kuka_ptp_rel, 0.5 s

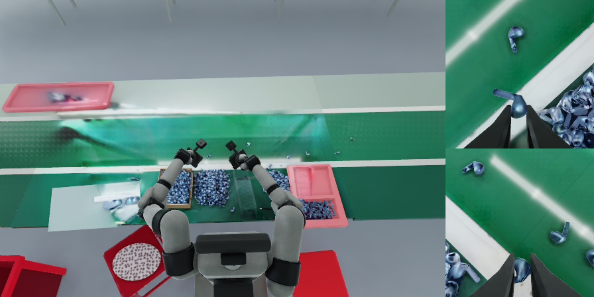R joints -20 15 -31 -85 13 47 -16, 566 -29 55, 49 43 -76, 65 -76 -1, 13. L joints -30 29 -32 -85 13 54 -33, 558 155 71, 32 -31 -89, -69 -72 0, 13. Camera -118 13 1260, 53 0 -85, -3 -100 -2

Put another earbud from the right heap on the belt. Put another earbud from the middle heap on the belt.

R: PTP_REL {A1 -1.99, A2 -12.67, A3 4.39, A4 18.11, A5 -7.09, A6 -10.58, A7 0.19}
R: GRIP(8.1)
L: PTP_REL {A1 -2.12, A2 -11.22, A3 5.57, A4 20.43, A5 -8.08, A6 -9.82, A7 -1.97}
L: GRIP(7.0)
